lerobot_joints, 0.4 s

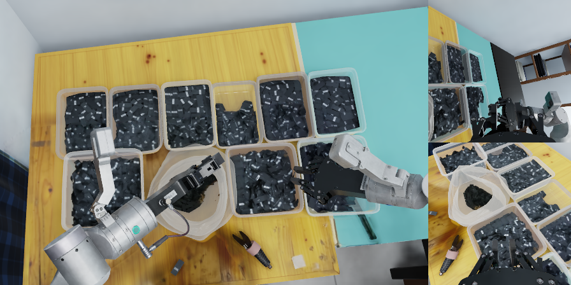R joints -5 55 -1 -99 28 22 60, 407 -235 168, 37 73 -57, 88 -48 -5, 16. L joints -9 11 22 -117 -104 40 39, 428 -65 285, 52 -81 -27, -16 -41 90, 26. Camera 241 -43 1020, 29 -4 -96, -15 -99 0
{"right_j1.pos": -4.5, "right_j2.pos": 54.9, "right_j3.pos": -0.8, "right_j4.pos": -99.4, "right_j5.pos": 27.6, "right_j6.pos": 22.4, "right_j7.pos": 60.0, "right_grip.pos": 22, "left_j1.pos": -8.8, "left_j2.pos": 11.3, "left_j3.pos": 21.7, "left_j4.pos": -116.7, "left_j5.pos": -104.3, "left_j6.pos": 39.9, "left_j7.pos": 39.4, "left_grip.pos": 37}

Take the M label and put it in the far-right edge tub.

{"right_j1.pos": 3.1, "right_j2.pos": 59.8, "right_j3.pos": -6.8, "right_j4.pos": -95.6, "right_j5.pos": 22.5, "right_j6.pos": 28.1, "right_j7.pos": 62.2, "right_grip.pos": 0, "left_j1.pos": -10.6, "left_j2.pos": 11.1, "left_j3.pos": 19.5, "left_j4.pos": -122.2, "left_j5.pos": -103.8, "left_j6.pos": 36.7, "left_j7.pos": 45.2, "left_grip.pos": 38}
